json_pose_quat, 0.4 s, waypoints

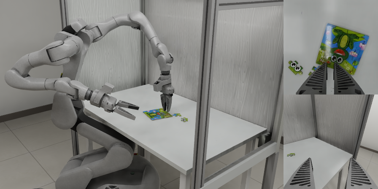R 361 -270 187, 94 -2 -34, -2 -100 1, 119. L 512 155 36, 6 -1 -100, -73 68 -5, 21. Camera 548 -1704 814, -10 93 -34, 99 11 0
{"right": {"position": [0.361, -0.270, 0.187], "rotation": [0.010, 0.818, -0.004, 0.575], "gripper": 0.119}, "left": {"position": [0.512, 0.155, 0.036], "rotation": [0.025, -0.398, 0.917, -0.014], "gripper": 0.021}}

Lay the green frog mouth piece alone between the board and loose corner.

{"left": {"position": [0.484, 0.162, 0.028], "rotation": [0.014, -0.268, 0.963, -0.001], "gripper": 0.022}}
